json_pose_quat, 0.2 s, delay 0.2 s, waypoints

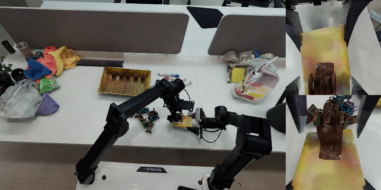R 287 -179 57, 15 92 -35, 99 -16 -2, 60. L 296 -137 98, -19 -48 -86, -96 29 5, 49. Camera -113 45 896, 56 2 -83, 5 -100 1
{"right": {"position": [0.287, -0.179, 0.057], "rotation": [0.374, -0.632, -0.527, -0.428], "gripper": 0.060}, "left": {"position": [0.296, -0.137, 0.098], "rotation": [0.229, 0.580, -0.769, 0.141], "gripper": 0.049}}

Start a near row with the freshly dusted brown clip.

{"right": {"position": [0.287, -0.181, 0.053], "rotation": [0.366, -0.637, -0.532, -0.422], "gripper": 0.021}, "left": {"position": [0.297, -0.138, 0.095], "rotation": [0.224, 0.586, -0.766, 0.140], "gripper": 0.042}}
